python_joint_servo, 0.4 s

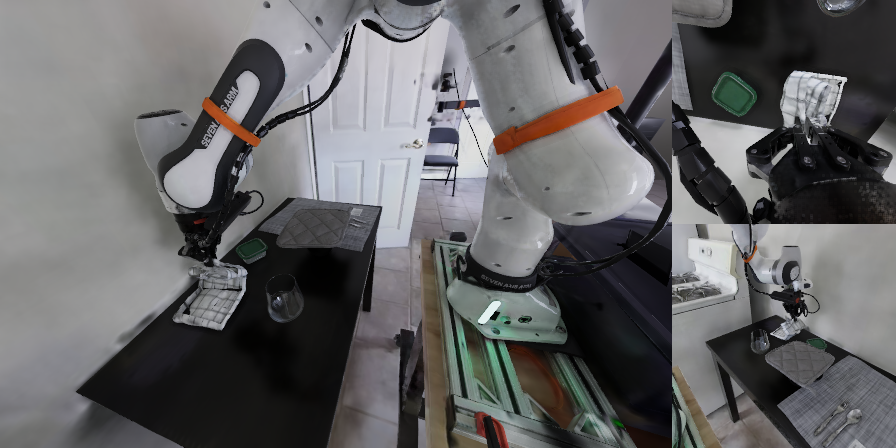R joints 3 30 8 -107 -11 144 7, 662 129 118, 13 1 -99, -19 98 -1, 9. Camera 208 417 481, 28 -79 -54, -95 -31 -4
arm.servo_j([0.055, 0.517, 0.147, -1.870, -0.195, 2.521, 0.129])
arm.gripper.move(0.009)

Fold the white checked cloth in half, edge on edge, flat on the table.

arm.servo_j([0.065, 0.526, 0.139, -1.855, -0.193, 2.515, 0.129])
arm.gripper.move(0.000)
